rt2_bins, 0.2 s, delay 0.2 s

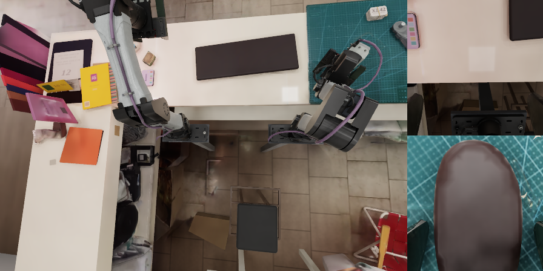R 255 -381 4, 64 -47 -61, -59 -81 0, 87. L 269 274 291, 44 -1 -90, 1 -100 1, 87. Camera -123 5 856, 13 16 -98, 3 -99 -16

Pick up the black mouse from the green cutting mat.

0 131 126 131 125 124 127 0 128 128 128 128 128 128 0
